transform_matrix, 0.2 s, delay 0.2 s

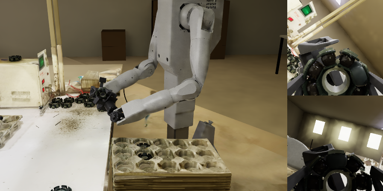R 565 48 266, 6 91 41, 95 -18 26, 89. L 569 61 254, 11 -93 35, -55 24 80, 81. Base. Head 0 63. Camera 1012 1686 858, -38 -86 -34, -92 40 0
right matrix: -0.316 0.947 0.062 0.565 -0.370 -0.183 0.911 0.048 0.874 0.265 0.408 0.266; gripper: 0.089
left matrix: 0.824 -0.554 0.114 0.569 0.287 0.236 -0.928 0.061 0.488 0.798 0.354 0.254; gripper: 0.081
base: 0.000 0.000 0.000
head: 0.000 1.098

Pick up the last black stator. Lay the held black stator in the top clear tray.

right matrix: -0.329 0.943 0.047 0.562 -0.378 -0.177 0.909 0.043 0.865 0.281 0.415 0.274; gripper: 0.090
left matrix: 0.825 -0.554 0.108 0.568 0.290 0.251 -0.924 0.064 0.485 0.794 0.368 0.255; gripper: 0.066
base: 0.000 0.000 -0.001
